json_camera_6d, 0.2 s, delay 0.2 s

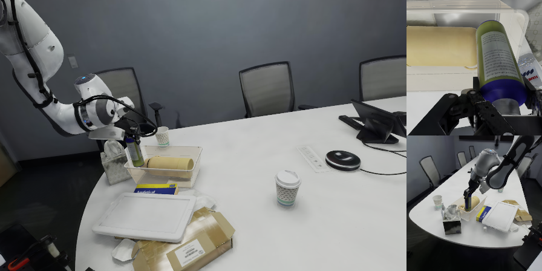R -307 29 960, 20 62 76, -96 -2 27, 50. Camera 648, -11 -88 -46
{"arm": {"position": [-0.307, 0.029, 0.960], "rotation": [-0.182, 0.788, -0.588, -0.962, -0.018, 0.273], "gripper": 0.050}}

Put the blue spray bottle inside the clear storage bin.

{"arm": {"position": [-0.300, 0.080, 0.992], "rotation": [-0.183, 0.789, -0.587, -0.962, -0.022, 0.271], "gripper": 0.011}}
